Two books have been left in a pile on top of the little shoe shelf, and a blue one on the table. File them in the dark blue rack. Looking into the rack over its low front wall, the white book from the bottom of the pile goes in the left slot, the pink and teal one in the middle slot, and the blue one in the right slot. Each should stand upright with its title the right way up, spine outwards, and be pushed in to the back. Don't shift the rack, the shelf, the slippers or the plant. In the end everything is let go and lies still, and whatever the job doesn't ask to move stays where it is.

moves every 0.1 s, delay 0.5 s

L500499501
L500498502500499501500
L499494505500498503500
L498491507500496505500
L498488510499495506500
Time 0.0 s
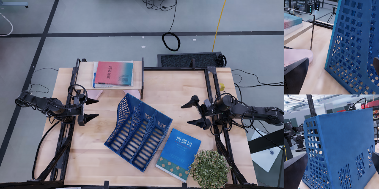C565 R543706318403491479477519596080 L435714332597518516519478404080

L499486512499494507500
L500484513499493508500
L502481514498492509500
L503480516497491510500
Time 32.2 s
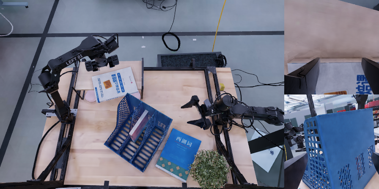C565 R543705318403491478477519596080 L437713391491598519596503527051

L524496465518500480500
L522495461517500476500
L518495458514500473500
L513495458511500471500
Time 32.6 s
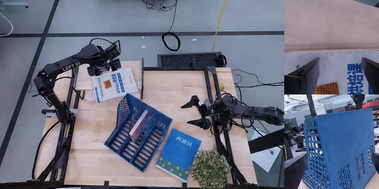C565 R543705318403491478477519596080 L443713386499594534596491526051

L507497459507500470500
L502498462504500471500
L498499467501501474500
L496500474499501478500
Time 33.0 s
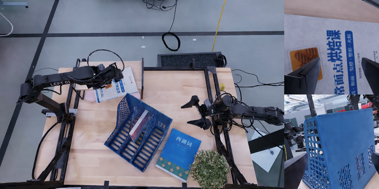C565 R543705318403491478477519596080 L452711372525580555589459519051

L496500481498501484500
L497499489498500490500
L498500495499500496500
hold
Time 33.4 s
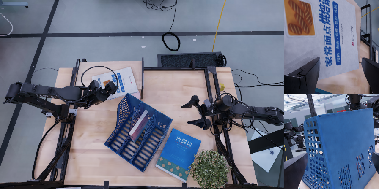C565 R543705318403491478477519596080 L454710355553558561565426514051

hold
hold
hold
L500502495502500495500
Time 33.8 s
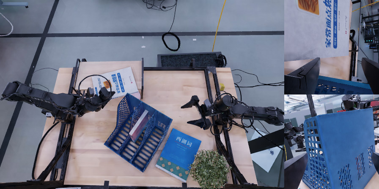C565 R543705318403491478477519596080 L453710349564548560549414515051

L499505490504500490500
L499504491504500491500
L496505494503499491500
L494508494503498491500
L493511493503498490500
L492511495503498491500
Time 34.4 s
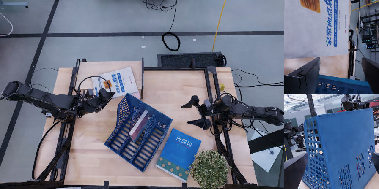C565 R543705318403491478477519596080 L453711347567544560546412514051

L491511496503499492500
L491511497503498492500
L491510497502498493500
L490508497501498493500
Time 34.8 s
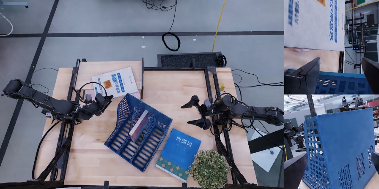C565 R543705318403491478477519596080 L451713344571532563533406510051

L489509498501499494500
L488509498501499494500
L488508498501498494500
L488508498502498494500
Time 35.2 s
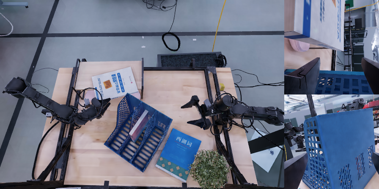C565 R543705318403491478477519596080 L448717343573520565521402507051

L490505505501496496500
L492502511500495499500
L494501514500493501500
L494501514500493500500
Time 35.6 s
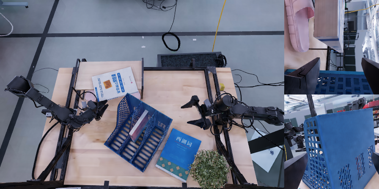C565 R543705318403491478477519596080 L444720342573513567512401506051

L495500512500494499500
L494500512501495500500
L494500512500494501500
L494500513500494501500
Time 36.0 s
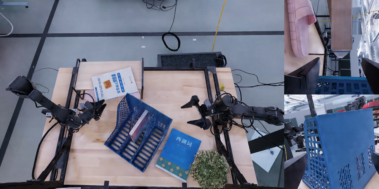C565 R543705318403491478477519596080 L440722345569509572507400506051

L495500512500495500500
L495499511500495499500
L496500508500496500500
L497500507500497500485
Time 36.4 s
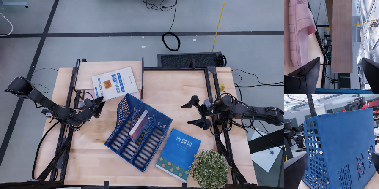C565 R543705318403491478477519596080 L438722349564508576506400506051

L497500507500497500485
L496500507500497500491
L497500506500497500500
L497501506500497500500
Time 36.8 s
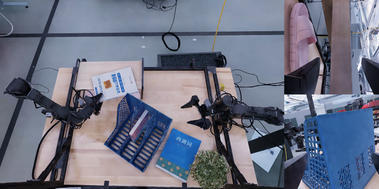C565 R543705318403491478477519596080 L436722354558509581506400506051

L498500506500497500500
L498500505
L498500504500498501500
L498501504
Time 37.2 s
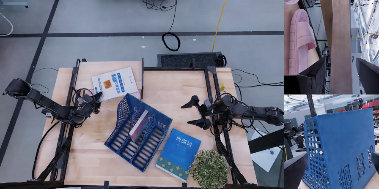C565 R543705318403491478477519596080 L435722356555509583506400507036

L498500504500498500500
L498500504500498499500
L498500504501498500500
L498500503
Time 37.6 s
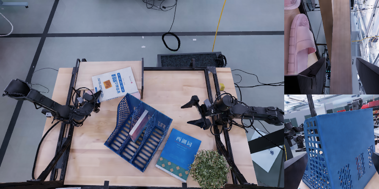C565 R543705318403491478477519596080 L434722359552509585505400507036

L499497501500499501464
L500494501500499501464
L501495500500500501477
L500497500500500500482
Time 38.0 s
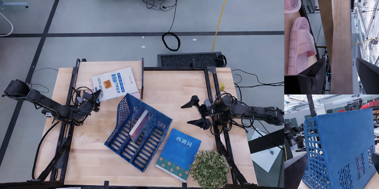C565 R543705318403491478477519596080 L433722360550509586505400507036

L500499500500500499482
L500500500500500500482
hold
hold
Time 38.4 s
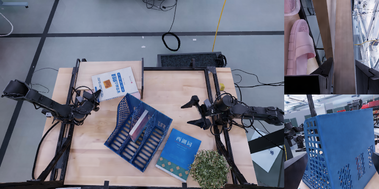C565 R543705318403491478477519596080 L433720361549509587506400507018

hold
hold
hold
L502493499
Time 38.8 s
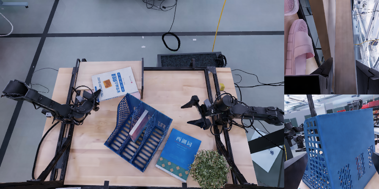C565 R543705318403491478477519596080 L433720361549509587506400507018

L503488497
L507467497501500501490
L509450498502501503490
L508440499502502505490
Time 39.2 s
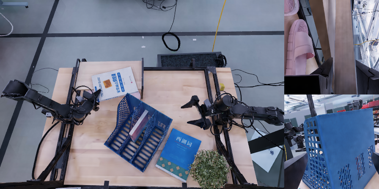C565 R543705318403491478477519596080 L433720361549509587506400507018

L505440498502503505490
L502440496502505506490
L499440495502507507490
L496441491503510509490
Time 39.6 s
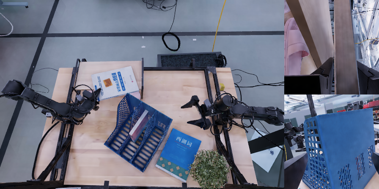C565 R543705318403491478477519596080 L435712359549509587508400506017

L494443488503512511490
L493450484504515512490
L493457482504516511490
L494466480504516511490
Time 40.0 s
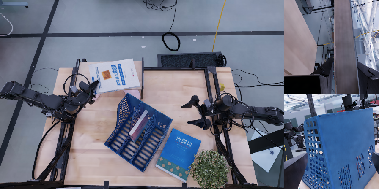C565 R543705318403491478477519596080 L437688358553511584518402501017

L495471480504516511490
L497484488503510506490
L499494496501503501490
hold
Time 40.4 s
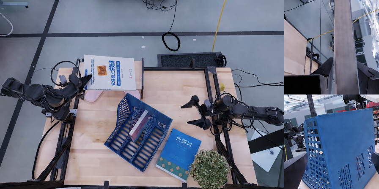C565 R543705318403491478477519596080 L435667353565516574532406492017

L499498501
L499498501
L499498501
hold
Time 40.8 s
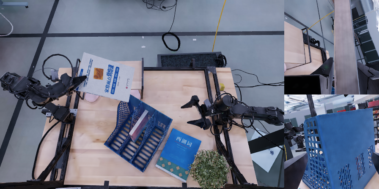C565 R543705318403491478477519596080 L434659346575521562541411480017

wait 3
L500493491501507505490
L500487481503514509490
L500489480504515509490
L501494483503512508490
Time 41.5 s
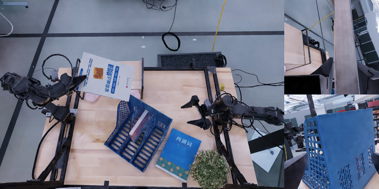C565 R543705318403491478477519596080 L434658346575521563541411481017

L502495486503510507490
L501496489502507505490
L501498488503507505490
L501500486503509507490
L502500484504510507490
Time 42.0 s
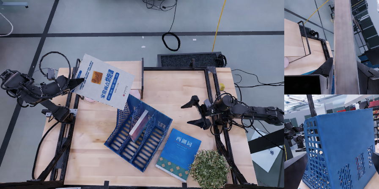C565 R543705318403491478477519596080 L434654340582527551546416471017

L502500488503508505490
L501502488503507506490
L501503487503508508490
L501504484504509508490
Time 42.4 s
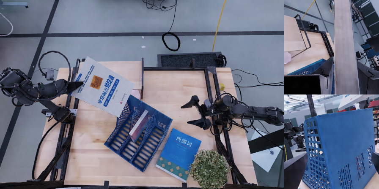C565 R543705318403491478477519596080 L434653335585532543548421463017

L501503489503506505490
L501504490504506506490
L501506489505507507490
L501508487505508508490
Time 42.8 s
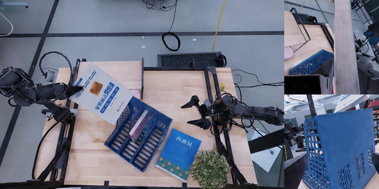C565 R543705318403491478477519596080 L434653330586537534550427454017

L501506490504506506490
L502506491504505506490
L503508489504505507490
L503511488505505508490
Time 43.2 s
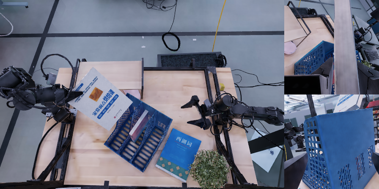C565 R543705318403491478477519596080 L434655325585545527552436444017

L503511488505505508490
L502506493504503505490
L503506494503502504490
L505509493504501505490
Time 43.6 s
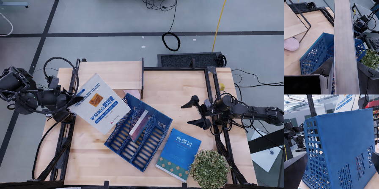C565 R543705318403491478477519596080 L435657321583550524552443437017

L507511492505501506490
L507511492505502506490
L507511491504502506490
L505510492504501505490
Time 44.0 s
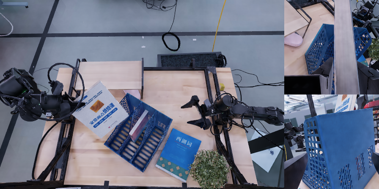C565 R543705318403491478477519596080 L436661317580556522553451431017

L506510494504500504490
L507510495503499504490
L509512495503499505490
L508512494504499505490
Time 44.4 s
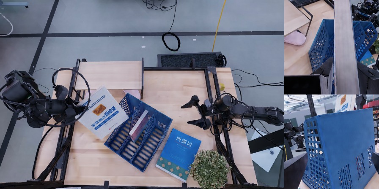C565 R543705318403491478477519596080 L438665314576560525555460427017

L508511494504499505490
L508511494504499504490
L508511494504499504490
L506509496503499503490
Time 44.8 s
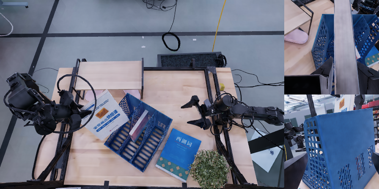C565 R543705318403491478477519596080 L441669312572563528558467425017

L506509498502498503490
L507511499502497503490
L509513498503497504490
L509512497503497504490
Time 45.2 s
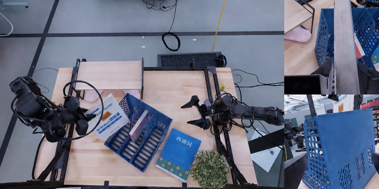C565 R543705318403491478477519596080 L444673309568566532560474425017

L509512498503497504490
L508512498502497503490
L509512498502497503490
L508512498502497503490
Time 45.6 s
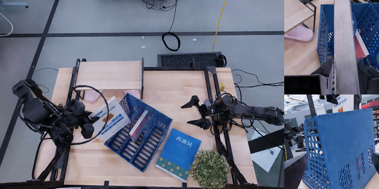C565 R543705318403491478477519596080 L447677308564567536564479426017

L508512499502497504490
L508512500502497503490
L509512502502496503490
L509513502502496503490
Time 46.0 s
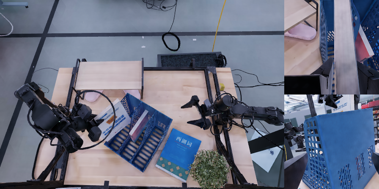C565 R543705318403491478477519596080 L450682307560569541567485428017

L508512501502496503490
L508513501502496503490
L508513501502496503490
L508512501502496503490
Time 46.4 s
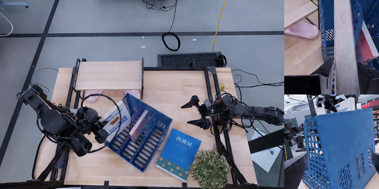C565 R543705318403491478477519596080 L454687307555570546571490430017

L508511501501497502490
L509511503501496502490
L509512503502496502490
L509512502502497502490
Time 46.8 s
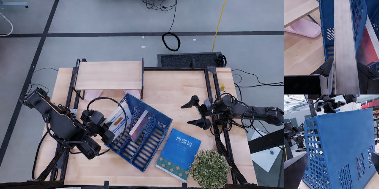C565 R543705318403491478477519596080 L457692307549571550575494434017

L505508502
L505508502501498502490
L506509502501497502490
L507509501501497502490
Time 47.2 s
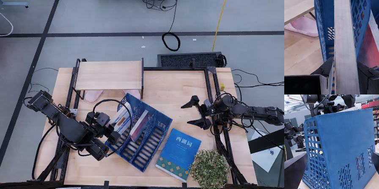C565 R543705318403491478477519596080 L461697307545571554579498438017

L506508502501497502490
L506508502502497501490
L505507501
L502504501501499501490
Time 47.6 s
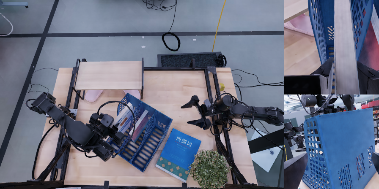C565 R543705318403491478477519596080 L463700308542571557581500441017

L502503502
L502504504
L503506504
L502505503
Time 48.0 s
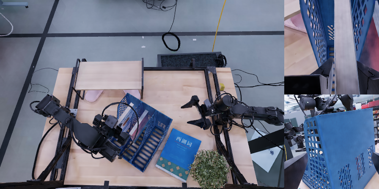C565 R543705318403491478477519596080 L466704309538571559583502444017

L502504503
L502504503
L501503503
L501503502
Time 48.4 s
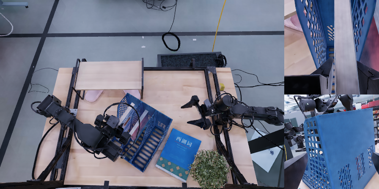C565 R543705318403491478477519596080 L467705309537571560583503445017

L501502502
L501502503
L501502504
L501502503
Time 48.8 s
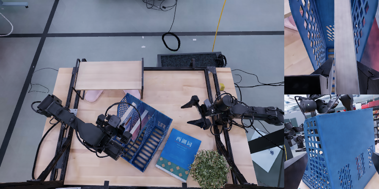C565 R543705318403491478477519596080 L468707310537571560583503445017

L501502503
L501503504
L502503504
L502502503
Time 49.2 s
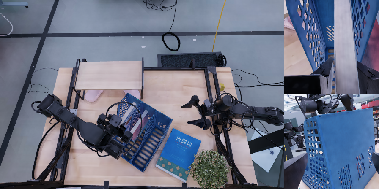C565 R543705318403491478477519596080 L469708311537571560583503445017

L500502502
L499502501
L499502500
L499502500
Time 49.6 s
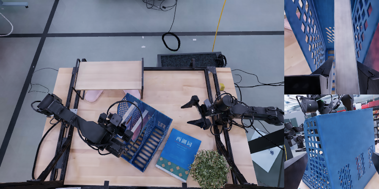C565 R543705318403491478477519596080 L470708312538571560583502445017

hold
L499502500
hold
L500501501500500501519
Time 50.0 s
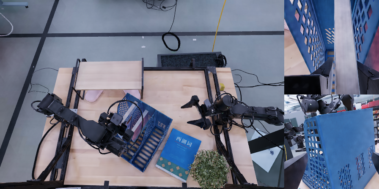C565 R543705318403491478477519596080 L470708313538571560583502445017

L500501501500500501519
L500501500500500500516
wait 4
L494488490502506498509
L489477482505511496509
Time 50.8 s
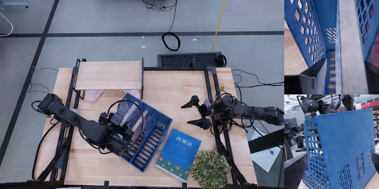C565 R543705318403491478477519596080 L470709313537571560583503445035

L485468475507516495505
L484466474507517494500
L485471484506514497500
L486477494506509500500
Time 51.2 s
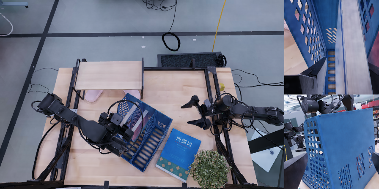C565 R543705318403491478477519596080 L470708312538570560583503444036

L492488500503504501500
L497496500
hold
hold
